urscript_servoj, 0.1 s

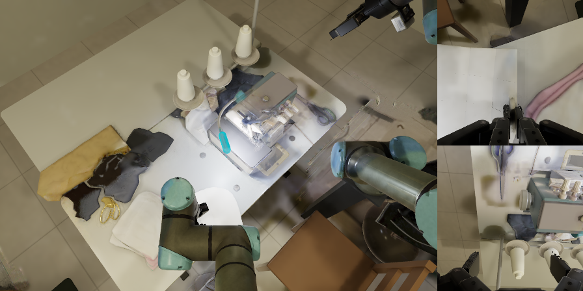R joints 44 -127 111 -96 -71 -41, 374 -454 420, 47 -1 -88, 1 100 -1, 88. L joints 43 -90 133 -133 -90 -24, 362 193 67, 0 0 -100, 38 93 0, 9. Camera 179 250 975, 30 -31 -90, -72 -69 0
servoj([0.7700, -2.2106, 1.9446, -1.6810, -1.2404, -0.7200]) # right
rq_move(0) # right
servoj([0.7532, -1.5647, 2.3152, -2.3282, -1.5768, -0.4192]) # left
rq_move(230) # left

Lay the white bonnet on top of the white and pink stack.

servoj([0.8439, -1.6336, 2.2261, -2.1748, -1.5826, -0.1570]) # left
rq_move(255) # left
